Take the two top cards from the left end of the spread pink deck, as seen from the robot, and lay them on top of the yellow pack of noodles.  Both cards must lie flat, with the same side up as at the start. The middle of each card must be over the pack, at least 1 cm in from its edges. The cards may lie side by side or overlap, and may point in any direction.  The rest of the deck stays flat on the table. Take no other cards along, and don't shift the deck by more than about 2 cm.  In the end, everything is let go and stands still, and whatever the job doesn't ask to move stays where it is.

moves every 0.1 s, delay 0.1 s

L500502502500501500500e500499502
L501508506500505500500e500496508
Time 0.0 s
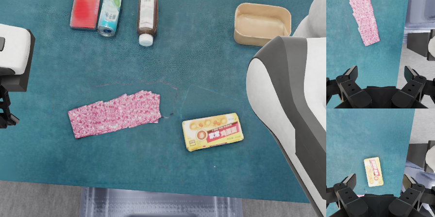C570 R556646308502600496502496400085e557557192 L431643308500600499499499400085e432558191

L502518513500511500500e499492518
L504532520500518500500e499487531
L507548526499524501500e499482546
L510562529498529501500e499479560
L512572529497533501500e499479572
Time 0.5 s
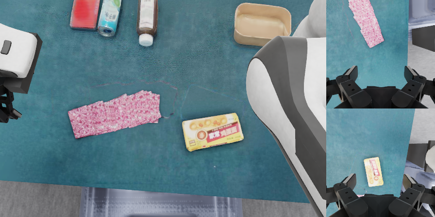C570 R556646308502600496502496400085e557557192 L432648314500600502483502402085e432556197

L514579527496537501500e500482580
L515584524496539501500e501486585
L516586519497541501500e503491587
L516587513497541501500e504497587
L516585506498541501500e505503584
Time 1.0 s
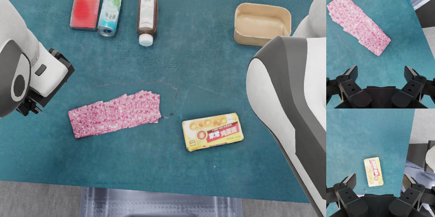C570 R556646308502600496502496400085e557557192 L436674323499600501440501420085e432550221

L516581500498539500500e506508579
L515574495498536500500e506512572
L513566492498533500500e506514564
L512556491499528500500e505515554
L510544491499523500500e505513543
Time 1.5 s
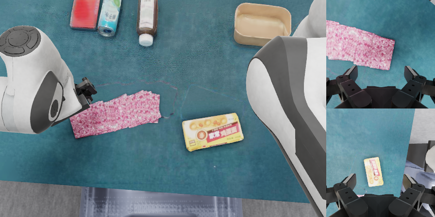C570 R556646308502600496502496400085e557557192 L441700323500600501411500454085e434552246

L507531492500516500500e504510530
L504519494500510500500e502506517
L502510496500506500500
L500506496500504500500
L500505496500504500500
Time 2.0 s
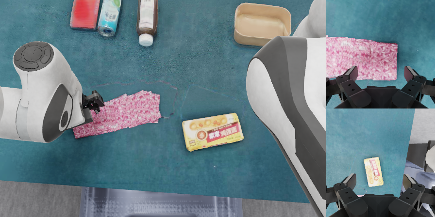C570 R556646308502600496502496400085e557557192 L443709322500600500405500468085e435555255

L500504496500503500500
L500505496
L500505496
L500504497
L500503498
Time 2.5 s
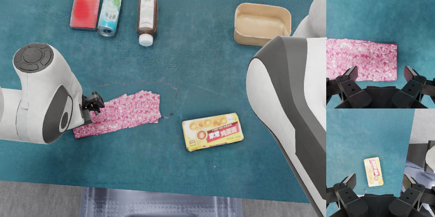C570 R556646308502600496502496400085e557557192 L443709321500600500405500470085e435555255

L500502500
hold
hold
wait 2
R512500500 L499504501500500500495
R522500500 L498508501500500500495
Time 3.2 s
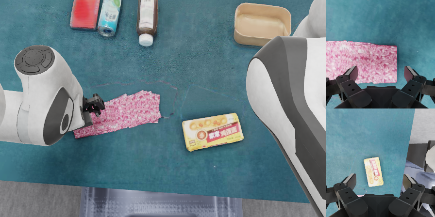C570 R556646308502600496502496400085e557557192 L443710321500600500404500470085e435556256

R529500500 L498510501500500500495
R532500500 L498511501
R529500500 L498510501
R524500500 L498508502
R520500500 L498506503
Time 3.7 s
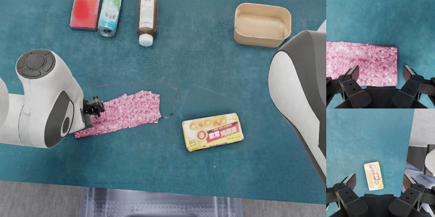C570 R563646307501600496500496400085e557557192 L443713320500600500404500470080e435557259

R515500500 L498504503
R511500501 L498505504
R508500501 L498507504
R507500501 L498509504
R507501501 L498511504
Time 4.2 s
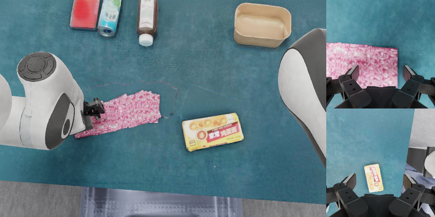C570 R566645307501600496500496400085e557557192 L443715320500600500404501471080e435558261

R507501500 L498509504
R506501501 L498506505
R505501501 L498503506
R503501501 L498500507
L498500506
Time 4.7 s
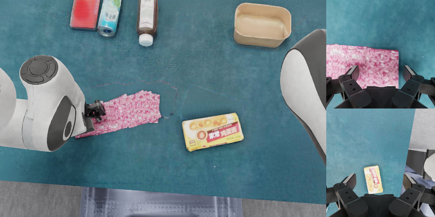C570 R568645307502600496502496400085e557557192 L443718320501600500404501471080e436559264

L498500503
hold
hold
hold
hold
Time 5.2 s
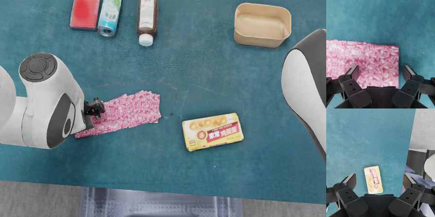C570 R568645307502600497502496400085e557557192 L442718322500600501404501470080e435560264

hold
hold
hold
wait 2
L501499500500500500462
L501499500500500500462
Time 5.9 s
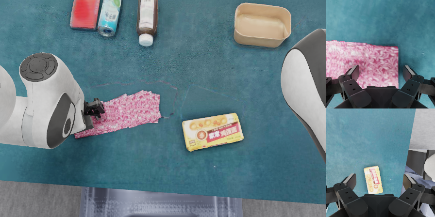C570 R568646308502600496502496400085e557557193 L442718321500600500404500470080e435560264

L501499500500500500463
L499500498500499500477
L499500496500499500489
L499502496500499500490
L500501496500499500490
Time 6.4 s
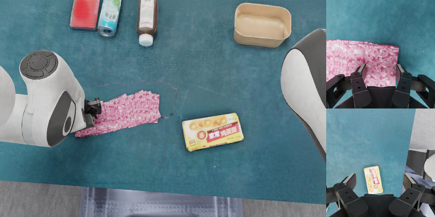C570 R568646308502600496502496400085e557557193 L443717322500600500404500471053e436559263

L500501496500499500490
L500501496
L500501496
L500501496
L500501496
L500495496
L500489496
L510473496
L520456495
L519457496
L516463498
L509475497
L504486494
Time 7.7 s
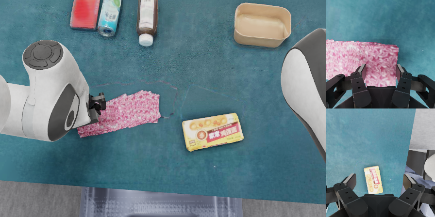C570 R568646308502600496502496400085e557557193 L447707322500600500404500472053e436555255

L502493493
L502494494
L503493496
L503493498
L502494499
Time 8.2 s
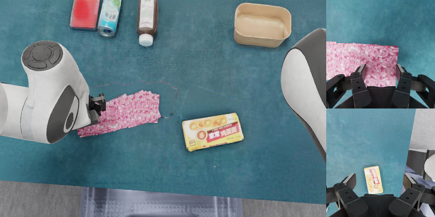C570 R568646308502600496502496400085e557557193 L447707321499600500404499471053e436554252

L500496500
hold
hold
L499502501
L499502501
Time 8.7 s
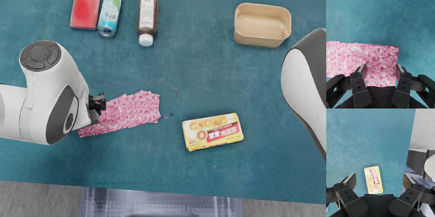C570 R568646308502600496502496400085e557557193 L448705320500600501405500470053e436554250

L500502501
L500502501
L500502501
L500502501
L500502501
L500502501
L505502503e502502505
L519502508e505503509
L541502515e511506515
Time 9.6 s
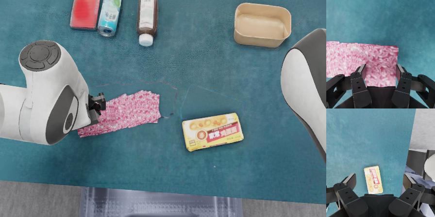C570 R568646308502600496502496400085e557557193 L448705320500600501405500470053e436554250

L569502522499501501490e519509523
L597503525e528514530
L619506522e536518536
L632509514e542522538
L636511504e546525537
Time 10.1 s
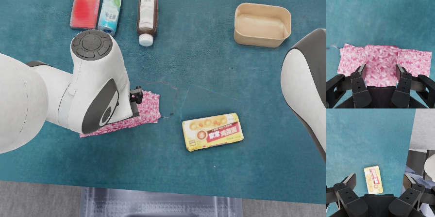C570 R568646308502600496502496400085e557557193 L481703324501600500404501472053e444556254

L633512494e548527533
L623512486e547527528
L607511482501498502490e543526522
L585510483502498502490e537522516
L556509491502498502490e527518512
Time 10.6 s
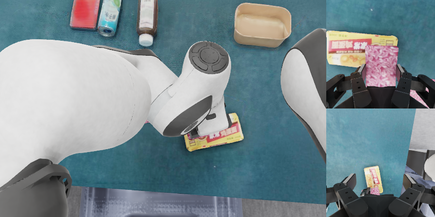C570 R568646308502600496502496400085e557557193 L524704315502600498404501472053e457562261

L529508501502498503490e517512510
L510506509503498503490
L501505512503498503490
L499504511503498503490
L499504511503498503490
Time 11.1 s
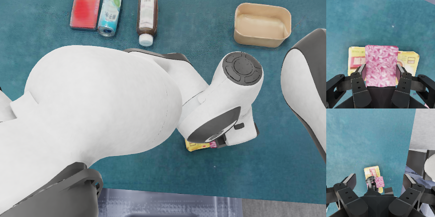C570 R568646308502600496502496400085e557557193 L535705311502600497404501471053e463565262

L499504511503499503490
L501504509503499502490
L502503506
L502503503
L502501500
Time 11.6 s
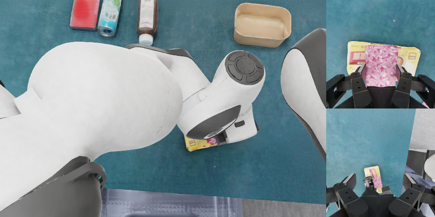C570 R568646308502600496502496400085e557557193 L534706314500600500405500470053e463566263

hold
hold
L500498499
hold
L499498500
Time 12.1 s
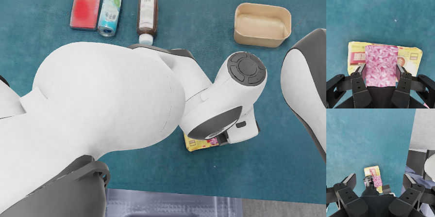C570 R568646308502600496502496400085e557557193 L535706314500600500405500470053e464567264

L499498500
L499498500
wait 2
L499503499
L498506498
L498509498
L497512497
L498514496
L498516496
L499517496
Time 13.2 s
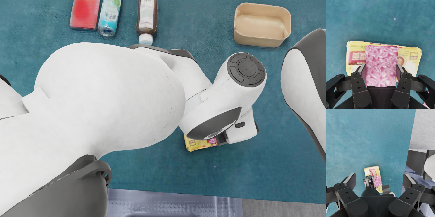C570 R568646308502600496502496400085e557557193 L534707314499600501405499470053e464567264

L499515497
L499512497
L500509498500500499519
L500507498500500499519
L500506498500500499519
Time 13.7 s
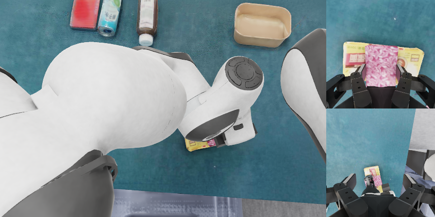C570 R568646308502600496502496400085e557557193 L534710314499600500405499470057e465568265

L500506498500500499511
L500506498
L499505498
L499503498
hold
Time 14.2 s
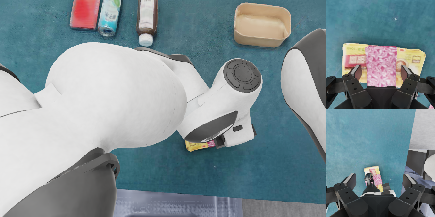C570 R568646308502600496502496400085e557557193 L534712314500600500404500470072e466569266

hold
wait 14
L500490500500500500509
L499481500500500500509
L499459500499500500513
L498439498499500501505
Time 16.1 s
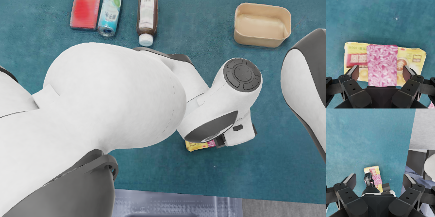C570 R568646308502600496502496400085e557557193 L534709314500600501404501470080e465567264

L497447495
L498463494
L497484492496500499500
L497500490495500499500
L497507490494500499500
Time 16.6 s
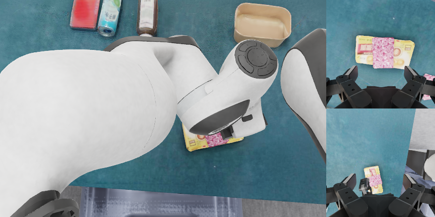C570 R568646308502600496502496400085e557557193 L534693316499600505405501470085e459561257

L499507491494500499500
L501505494495501499500
L502503497497501499500
L503502500
L503502501
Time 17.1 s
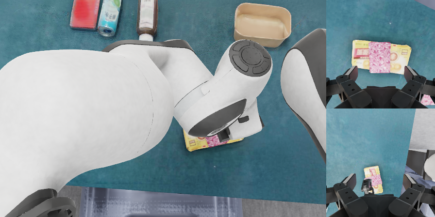C570 R568646308502600496502496400085e557557193 L533695313500600501405500470085e459561257

L503502501
L503501501
L503500502
L503499502
L503499503
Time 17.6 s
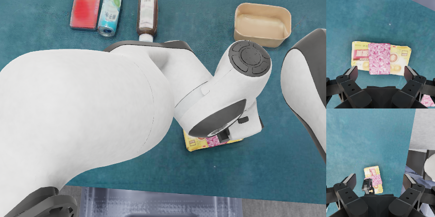C570 R568646308502600496502496400085e557557193 L533695313500600500405500470085e459561257

L502499502
L501500502
hold
hold
hold
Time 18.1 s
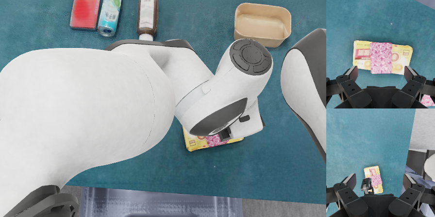C570 R568646308502600496502496400085e557557193 L534695314500600500405500470085e459561258

hold
hold
hold
hold
hold
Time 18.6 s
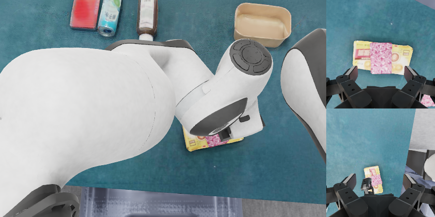C570 R568646308502600496502496400085e557557193 L534695314500600500405500470085e459561258

hold
hold
hold
hold
hold
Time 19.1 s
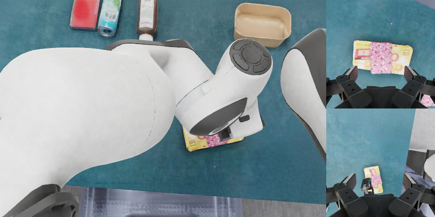C570 R568646308502600496502496400085e557557193 L534695314500600500405500470085e459561258

done
